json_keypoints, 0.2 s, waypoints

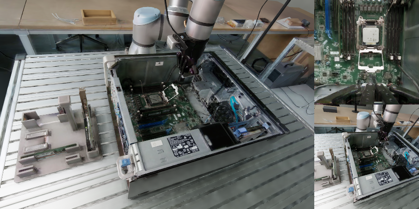R 334 40 129, 0 0 -100, -100 2 0, 0. Camera 724 -274 501, -57 35 -74, 35 92 17
{"arm": {"points": [335.0, 39.6, 248.5, 344.5, 39.7, 128.5, 324.5, 40.2, 128.6]}}

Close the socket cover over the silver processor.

{"arm": {"points": [337.4, 51.9, 216.8, 346.7, 51.8, 96.7, 326.5, 52.3, 96.8]}}
